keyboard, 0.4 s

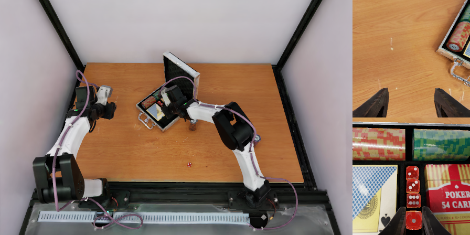R -59 913 620, -44 72 54, 74 -5 67, 14. L -302 799 546, 15 72 68, 97 2 -23, 46. Camera 952, -1 85 52, 100 1 0

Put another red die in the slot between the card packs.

R> z15
